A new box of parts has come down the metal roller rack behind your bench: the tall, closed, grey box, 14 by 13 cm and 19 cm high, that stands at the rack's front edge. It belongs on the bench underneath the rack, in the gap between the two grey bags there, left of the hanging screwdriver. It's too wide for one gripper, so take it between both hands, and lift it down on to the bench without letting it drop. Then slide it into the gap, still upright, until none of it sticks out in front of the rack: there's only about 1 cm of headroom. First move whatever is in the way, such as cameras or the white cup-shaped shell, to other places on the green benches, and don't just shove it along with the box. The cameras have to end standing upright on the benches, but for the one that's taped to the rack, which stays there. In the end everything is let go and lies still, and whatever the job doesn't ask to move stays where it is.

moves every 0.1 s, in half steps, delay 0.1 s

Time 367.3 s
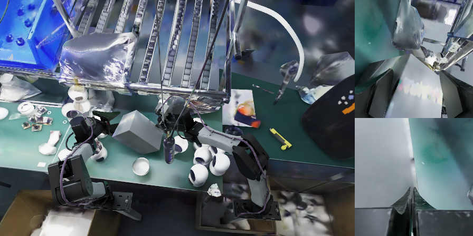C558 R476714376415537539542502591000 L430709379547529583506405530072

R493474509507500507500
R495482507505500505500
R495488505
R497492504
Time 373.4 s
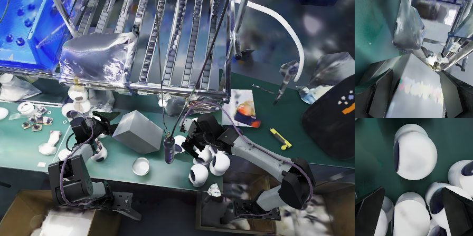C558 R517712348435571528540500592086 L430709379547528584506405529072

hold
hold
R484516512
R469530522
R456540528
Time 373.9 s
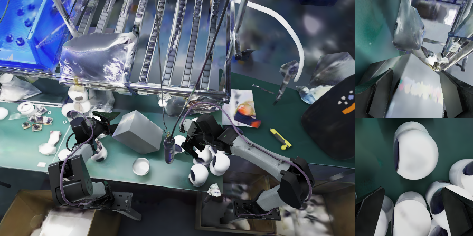C558 R517715348437573526540501592086 L430709379547528584506405529072

R445532533507500507500
R445510533510502512500
R449498533512502512500
R455494534512504512500
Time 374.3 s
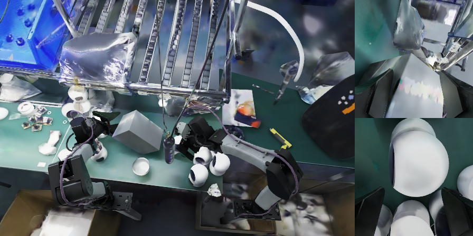C558 R512724349439576523539503592086 L430709379547528584506405529072

R457494532510502512500
R462492527510502512500
R468486524511502510500
R469484522509502509500
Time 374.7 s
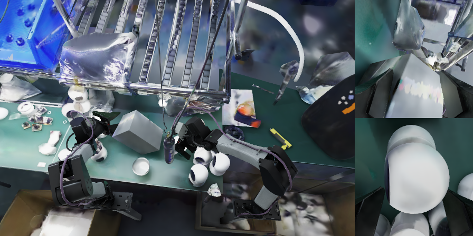C558 R509727351438575524539502592086 L430709379547528584506405529072

R469486522509502509500
R466490524509502509500
R469494522509502509500
R471490520509502509500
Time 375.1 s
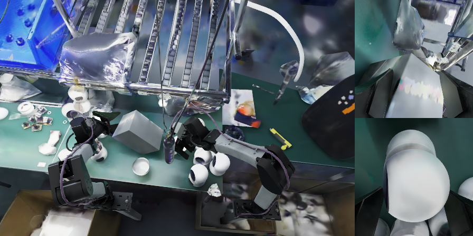C558 R508728352438575525539502592086 L430709379547528584506405529072

R473484520509502509500
R475480519509502509500
R477480517509502509500
R479480517507500509500
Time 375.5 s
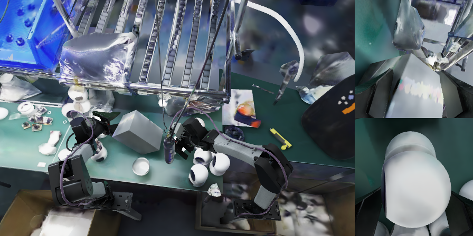C558 R507729353438574525539502592086 L430709379547528584506405529072

R480482515507500509500
R482484514507500507500
R489490508503500505500
R493494505
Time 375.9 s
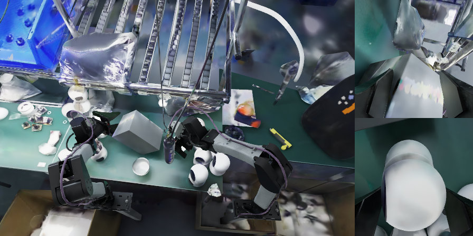C558 R505727354436572527539501592086 L430709379547528584506405529072

hold
hold
hold
hold
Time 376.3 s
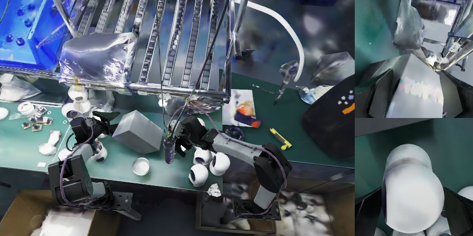C558 R504727355435571527539500592086 L430709379547528584506405529072

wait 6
R502502498500500500460
R502502498500500500460
R502502498500500500460
R502502498500500500460
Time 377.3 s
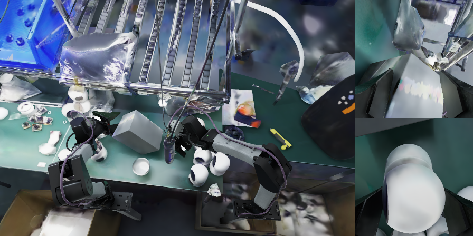C558 R504727355435571527539500592082 L430709379547528584506405529072

R502502498500500500460
R508482499496500487490
R512462500491500477490
R518458499489500464490
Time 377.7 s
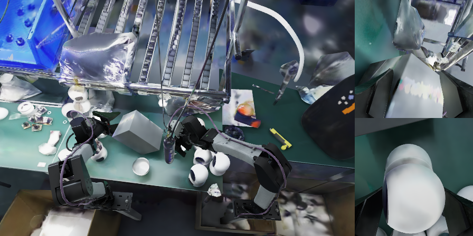C558 R504726355437573526540501592082 L430709379547528584506405529072

R523462497488500460490
R532486488486498454490
R541508482481496447490
R547518478480496443490
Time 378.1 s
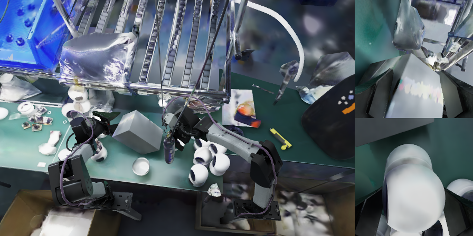C558 R503719358449583524541500591082 L430709379547528584506405529072

R549514479480496443490
R551510479481494447490
R552508477483494449490
R550518477486494458490
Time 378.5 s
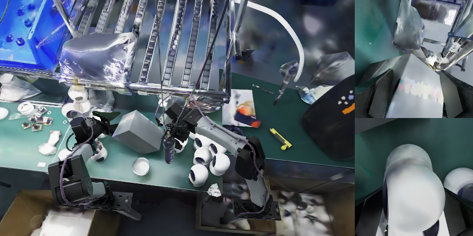C558 R506722358468593516541499591082 L430709379547528584506405529072

R544526476489494466490
R538522475491494475490
R529518482494494483490
R524516485498494488490
